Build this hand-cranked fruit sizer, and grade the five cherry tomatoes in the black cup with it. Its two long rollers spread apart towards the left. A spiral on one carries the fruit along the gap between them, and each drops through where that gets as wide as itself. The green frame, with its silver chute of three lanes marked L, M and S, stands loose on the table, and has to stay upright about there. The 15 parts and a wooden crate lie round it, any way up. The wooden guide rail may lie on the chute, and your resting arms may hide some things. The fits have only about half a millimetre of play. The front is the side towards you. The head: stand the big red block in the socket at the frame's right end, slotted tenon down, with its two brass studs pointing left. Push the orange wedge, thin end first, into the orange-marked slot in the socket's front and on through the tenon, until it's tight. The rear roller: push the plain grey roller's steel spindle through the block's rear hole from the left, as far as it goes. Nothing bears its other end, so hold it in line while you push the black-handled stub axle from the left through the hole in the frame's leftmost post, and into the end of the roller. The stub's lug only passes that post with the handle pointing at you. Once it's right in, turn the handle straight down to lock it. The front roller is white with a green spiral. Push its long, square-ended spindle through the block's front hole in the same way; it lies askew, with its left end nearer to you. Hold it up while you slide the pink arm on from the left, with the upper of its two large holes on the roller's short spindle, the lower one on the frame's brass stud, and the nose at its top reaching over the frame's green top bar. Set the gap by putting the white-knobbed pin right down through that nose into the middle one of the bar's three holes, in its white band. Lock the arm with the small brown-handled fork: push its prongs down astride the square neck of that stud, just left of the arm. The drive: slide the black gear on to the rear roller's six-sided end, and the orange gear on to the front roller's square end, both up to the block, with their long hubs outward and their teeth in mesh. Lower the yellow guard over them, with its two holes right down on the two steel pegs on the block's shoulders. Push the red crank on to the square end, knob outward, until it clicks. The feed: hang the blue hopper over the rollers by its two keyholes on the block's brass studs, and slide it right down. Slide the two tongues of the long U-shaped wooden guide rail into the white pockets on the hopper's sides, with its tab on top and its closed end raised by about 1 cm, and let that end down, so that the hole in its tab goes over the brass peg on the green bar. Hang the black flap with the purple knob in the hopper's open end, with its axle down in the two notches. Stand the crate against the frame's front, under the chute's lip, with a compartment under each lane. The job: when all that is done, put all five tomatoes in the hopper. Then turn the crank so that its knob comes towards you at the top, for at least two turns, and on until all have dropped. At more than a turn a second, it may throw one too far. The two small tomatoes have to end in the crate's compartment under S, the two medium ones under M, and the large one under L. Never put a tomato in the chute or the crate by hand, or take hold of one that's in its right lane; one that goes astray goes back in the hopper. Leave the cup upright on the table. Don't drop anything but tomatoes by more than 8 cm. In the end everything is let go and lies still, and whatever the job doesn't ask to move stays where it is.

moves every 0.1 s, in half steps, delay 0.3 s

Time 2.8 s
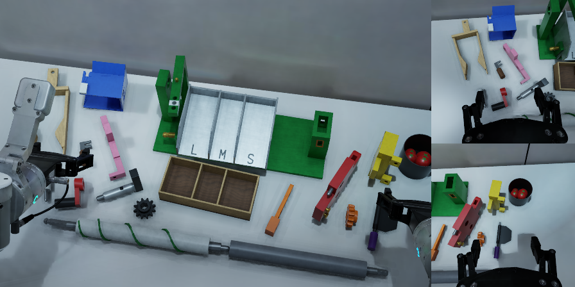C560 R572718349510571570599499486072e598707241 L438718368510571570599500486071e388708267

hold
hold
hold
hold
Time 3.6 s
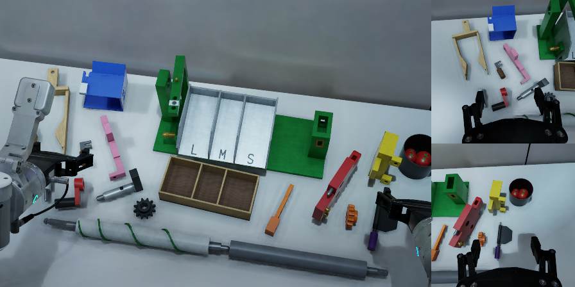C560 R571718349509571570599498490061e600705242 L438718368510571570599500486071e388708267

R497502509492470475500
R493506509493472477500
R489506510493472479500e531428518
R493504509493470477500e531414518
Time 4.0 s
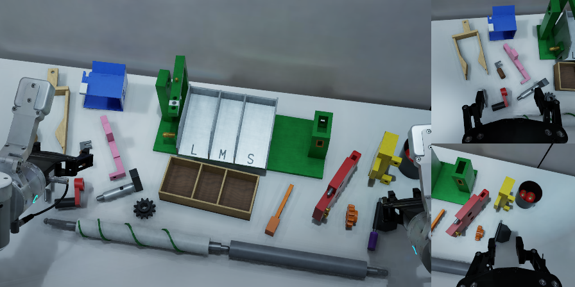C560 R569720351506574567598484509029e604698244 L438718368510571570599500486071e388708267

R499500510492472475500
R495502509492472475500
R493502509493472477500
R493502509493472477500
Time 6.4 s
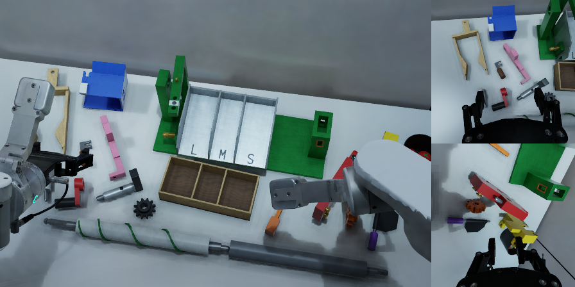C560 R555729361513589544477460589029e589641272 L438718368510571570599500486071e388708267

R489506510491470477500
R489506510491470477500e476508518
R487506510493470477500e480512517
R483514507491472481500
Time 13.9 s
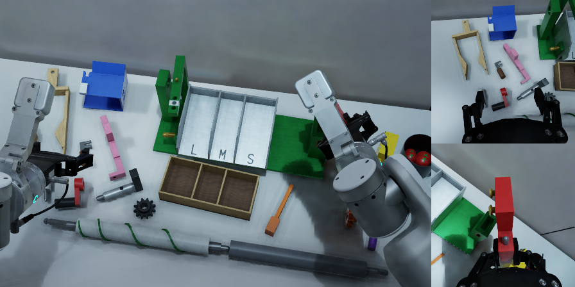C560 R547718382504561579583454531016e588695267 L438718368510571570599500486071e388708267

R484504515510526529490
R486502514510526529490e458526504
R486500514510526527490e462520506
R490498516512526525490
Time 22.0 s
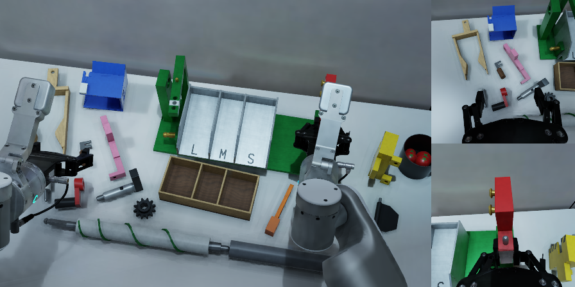C560 R543731389518549585598495482016e567714264 L438718368510571570599500486071e388708267

R500516498
R497510496
R498506498
R498504498
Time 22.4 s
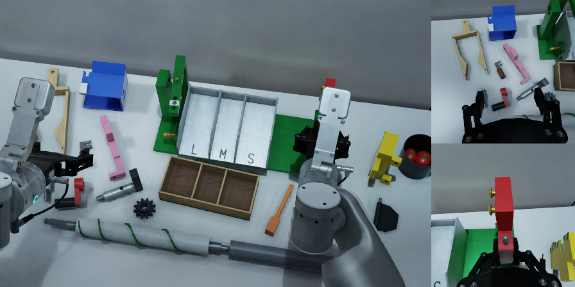C560 R544734389518550585598495482016e567714263 L438718368510571570599500486071e388708267

R498504498
R498504498
R498504498
R498504498
R500504498
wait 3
R500502498500500500514
R500502498500500500509
R494486475500500500507
R489468453
R479470440
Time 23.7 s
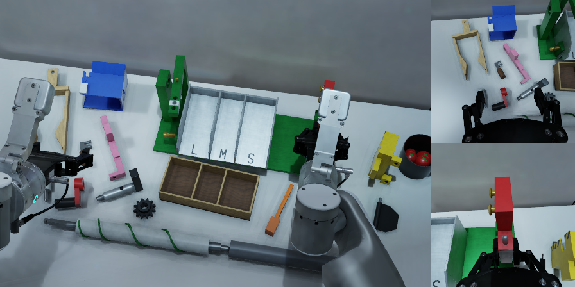C560 R543735389518550585598495482021e567715263 L438718368510571570599500486071e388708267

R472478437
R474488449
R471498452
R464506447498504502500
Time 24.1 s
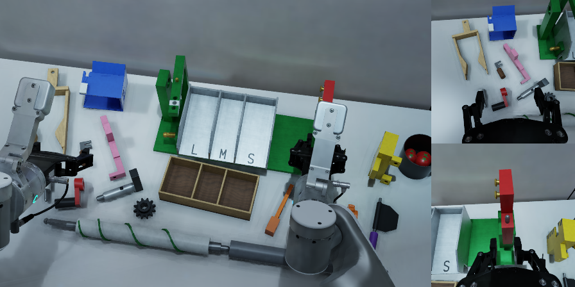C560 R540730379518550585598495482025e568718258 L438718368510571570599500486071e388708267

R460508447e463530467
R461524453495506507500e453530469
R469544456489514510500
R472542464491512507500
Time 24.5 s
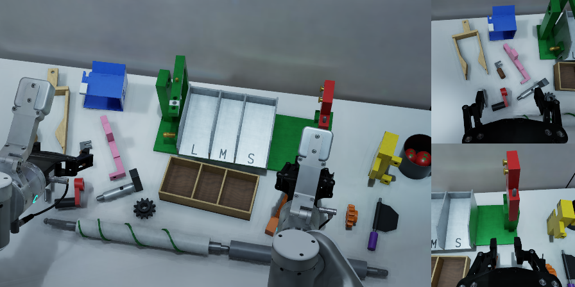C560 R534730369519551584598495481025e565723253 L438718368510571570599500486071e388708267

R475546467489514510500
R479554467485518510500
R477552471485516510500e440512481
R487530484493510505500e459508486
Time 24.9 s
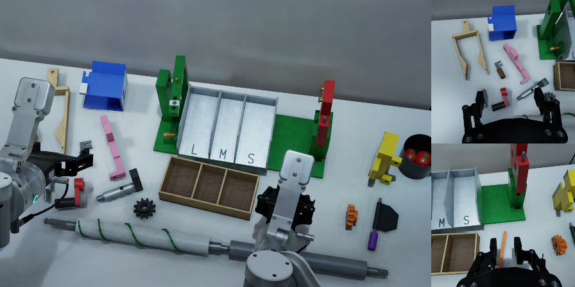C560 R528738360523557579597498474025e556727248 L438718368510571570599500486071e388708267

R490526485493510505500
R494526485493510505500
R490526485495508505500
R494522489495508505500
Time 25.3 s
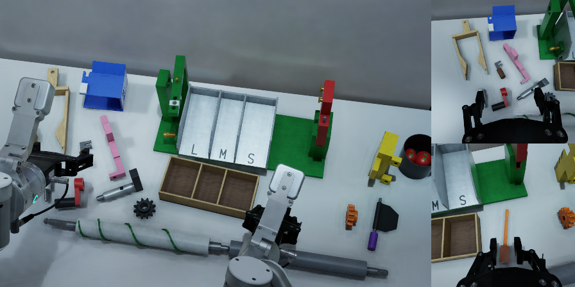C560 R524746355526564572594500465025e547729244 L438718368510571570599500486071e388708267

R495516491496508503500
R497512492496506503500
R497512492496504503500
R497512494496506503500
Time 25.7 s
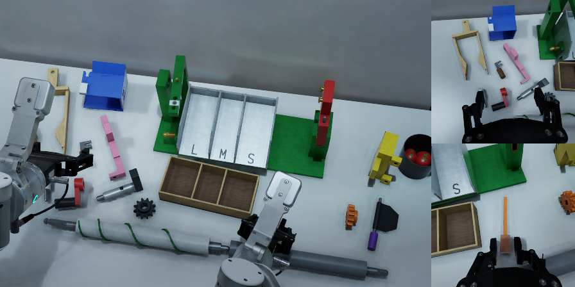C560 R522751352528568568592502460025e543730243 L438718368510571570599500486071e388708267

R497514494496506503500
R497510496
R500504498
hold
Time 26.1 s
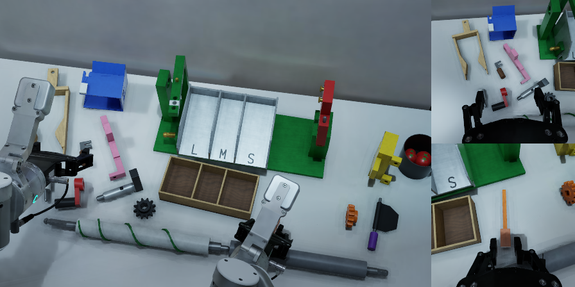C560 R521754351529570565591502458025e541730243 L438718368510571570599500486071e388708267

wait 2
R507508509
R510516515500504500500
R513516518
R510510515
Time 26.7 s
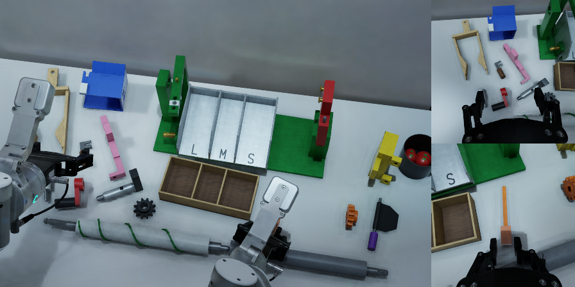C560 R521755351529571564590502457025e541730243 L438718368510571570599500486071e388708267

R508508513
R508508513
R508508513
R508506513
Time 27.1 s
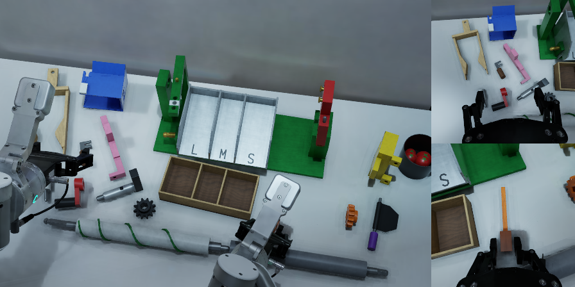C560 R522758353530571564590502456025e541729244 L438718368510571570599500486071e388708267

R510506511e516496512
R507502507502500500476e518496511
R505498505502500498476
R500496502500500500486
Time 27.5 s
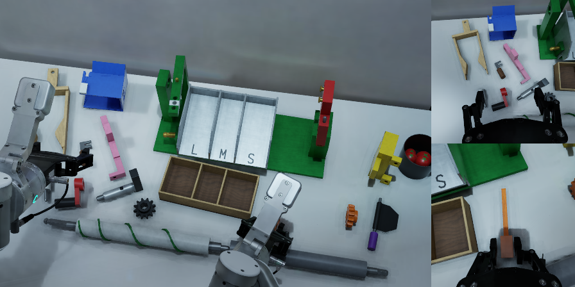C560 R523760355530571564590502456025e542729245 L438718368510571570599500486071e388708267

R502496502500500500486
R500498502500500500486
R500498502
R500496502
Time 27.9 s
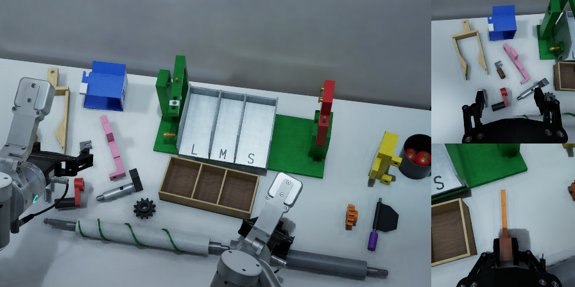C560 R523760355530571564590502456016e544728247 L438718368510571570599500486071e388708267

R500498502
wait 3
R502480502
R507460503500498500490
R520452509500490498490
R533458515499484496490
R554466522499478494490
R556474522499476494490
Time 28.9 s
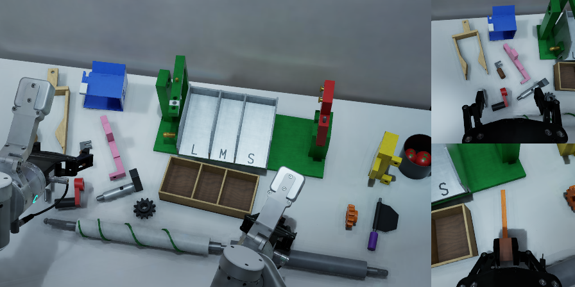C560 R524755356528571564591501459016e546728248 L438718368510571570599500486071e388708267

R547482517501486496490
R535488515499488496490
R527490516499488496490
R531490518499490496490
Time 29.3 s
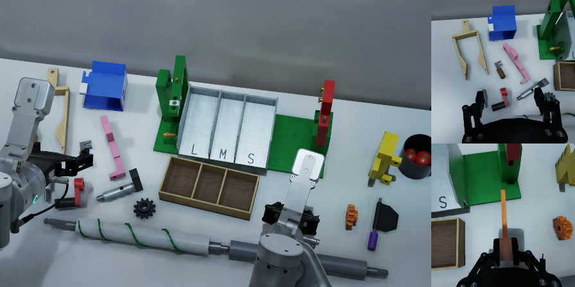C560 R533750360521571567596498472016e554727249 L438718368510571570599500486071e388708267

R522494513500492498490
R518496513
R512498512
R510498513500498498490
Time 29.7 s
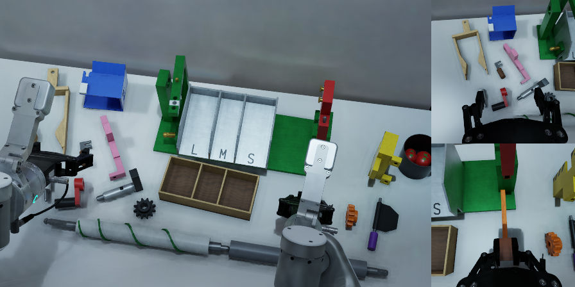C560 R537748363517571568598496480016e560725251 L438718368510571570599500486071e388708267

R510500513e518488513
R508500515e518486515
R508498511
R505498505
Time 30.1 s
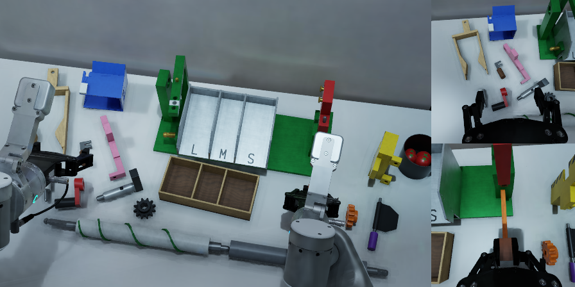C560 R539748365516571569598496481016e562724252 L438718368510571570599500486071e388708267

hold
hold
hold
R503502506500498500490
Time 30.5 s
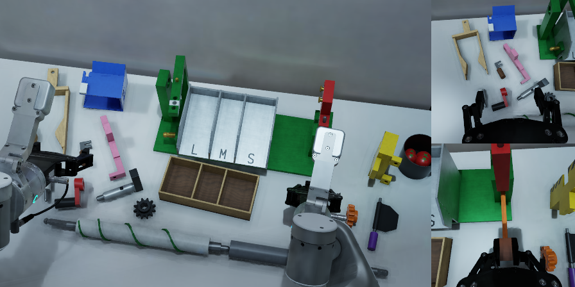C560 R540747367516571569598495481016e564722254 L438718368510571570599500486071e388708267

R504500512
R504498516
R502498516
R502498516
R502498514
R501498510
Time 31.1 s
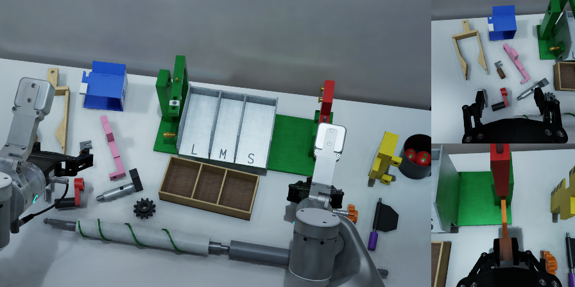C560 R541748370516571569598495482016e564721256 L438718368510571570599500486071e388708267

R501498510
R502498512e510488513
R501498510e512488510
R501498504
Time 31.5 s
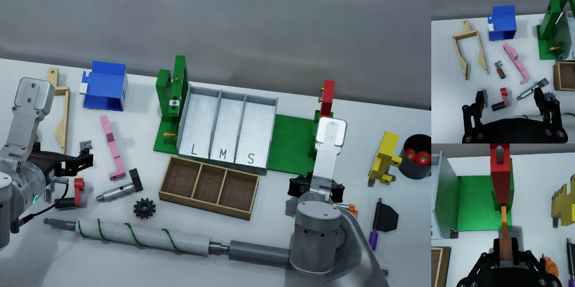C560 R541747372516571569598495482016e565720258 L438718368510571570599500486071e388708267

hold
hold
hold
R501500508
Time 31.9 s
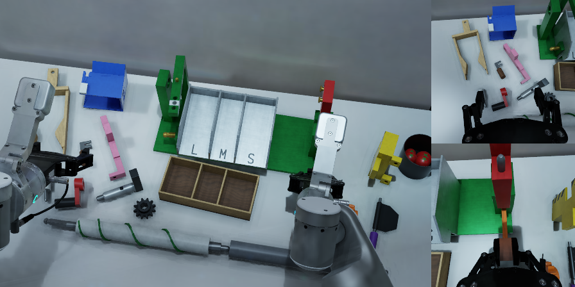C560 R541747373516571569598495482016e566718259 L438718368510571570599500486071e388708267

R503500518
R503498522
R503496522
R503498522
R503498522
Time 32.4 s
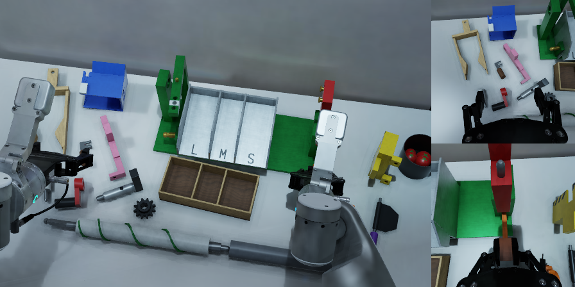C560 R542747376516571569598495482016e566717261 L438718368510571570599500486071e388708267

R503498520
R503496518
R502498514
R502498514
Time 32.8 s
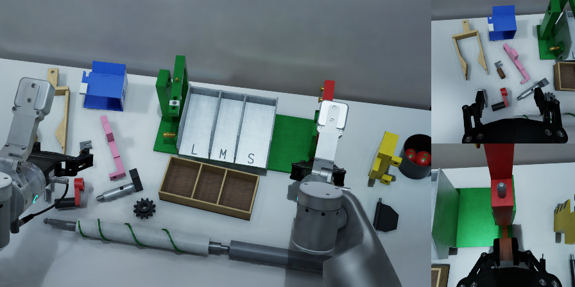C560 R543747379516571569598495482016e565715263 L438718368510571570599500486071e388708267

R502498516
R502498516e506484513
R501500508e507488509
hold
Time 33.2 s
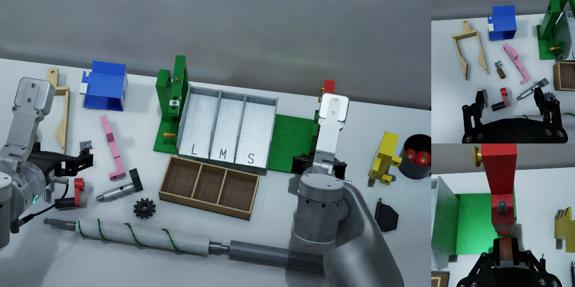C560 R543747382516571569598495482016e565713265 L438718368510571570599500486071e388708267

hold
hold
R500500500500500500514 L506506501499514506460
R500500500500500500509 L510510502500530512460
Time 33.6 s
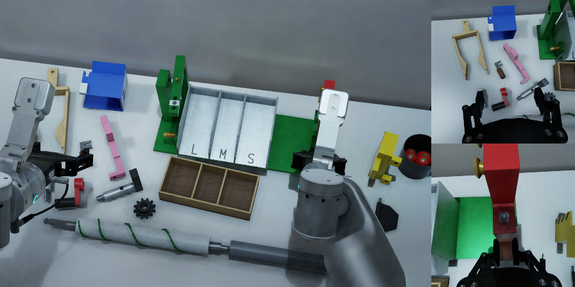C560 R543747383516571569598495482016e565711267 L438718368510571570599500486071e388708267

R498490488500500500507 L510512502498534516465e462452502
R495478479 L508512501498534516484e450430505
R491470469 L503510504499534518494
R491466465 L507512503498532516500
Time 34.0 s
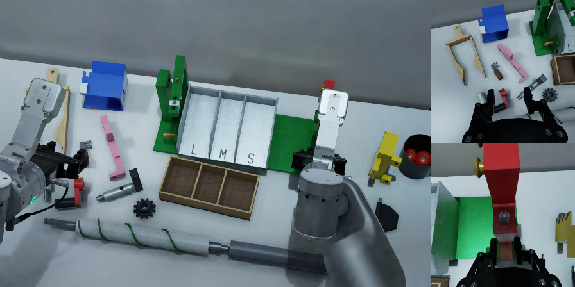C560 R543746383516571569598495482024e565712267 L440719369517571568596505472037e386706268

R494480477 L509512503498532514500
R499496492 L509510503498534514500e472422512
R502504498 L507510505498534516500e478424515
R502502498 L503508508501534518500
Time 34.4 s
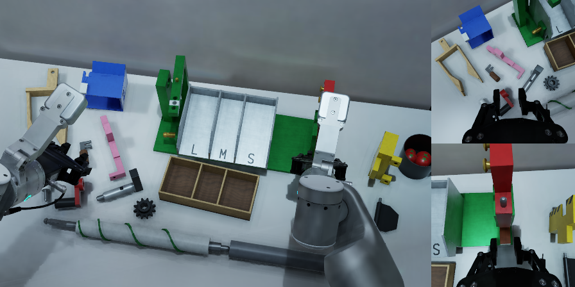C560 R542740378516571569598495482024e566714264 L443721369525574562585515449026e378693269

L507508505500534516500
Re510494501 L509508505500534514500
Re510494502 L509510505500534514500
R502496502 L511510504498532516500
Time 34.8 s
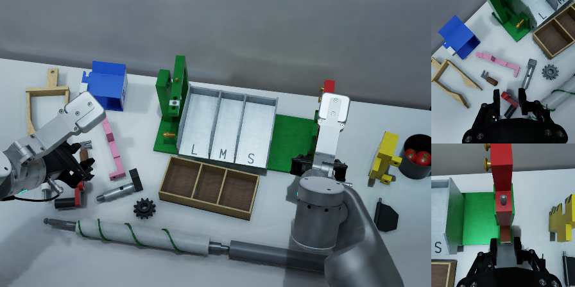C560 R542740377516571569598495482024e566714264 L445724369532578553564523427026e375680273

L513510504498534516500
L515508504500534514500
L511510504500534514500
L513510504498534514500
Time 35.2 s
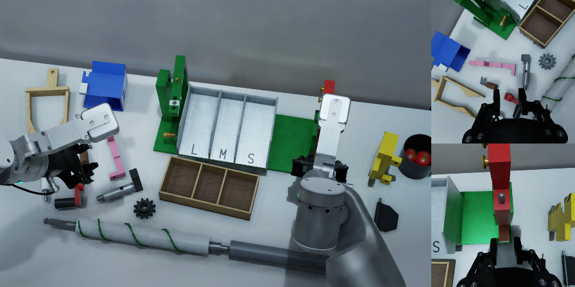C560 R542741377516571569598495482024e567714264 L447726370535582545544528415026e377676276

L511510504498534514500
L513508506500534514500
L511510504500534516500
L513510504500534516500
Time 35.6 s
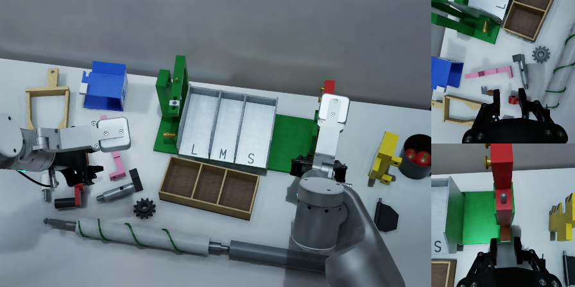C560 R542740377516571569598495482024e567714264 L450728370537586535518531407026e380673281

L513510504498534514500
L513510504498534514500
L511510504500534516500
L513510504500534516500e535474529
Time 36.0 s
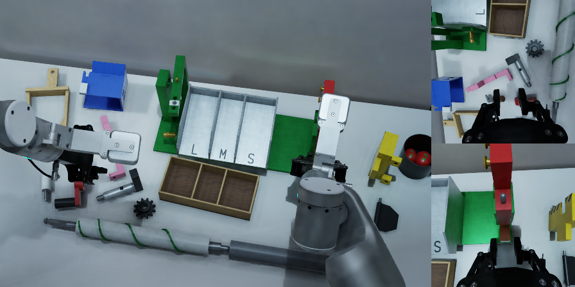C560 R542740377516571569598495482024e567713264 L453731371535591525487531406026e386670287

L513510504498534514500e537470529
L509508507498534516500
L509510505498534516500
L513512504500536514500
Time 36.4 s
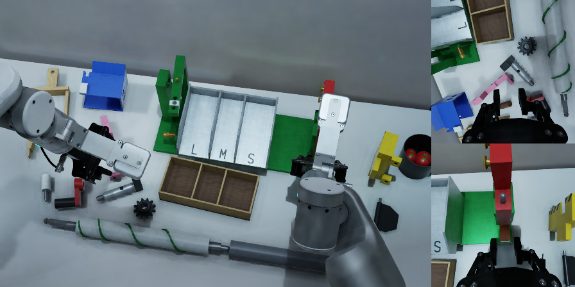C560 R542740377516571569598495482024e567713264 L455733371531594517464528411026e391668292

L513512504500534514500e544474524
L511510504498534516500e546470523
L507506507501534518500
L509510505500534516500
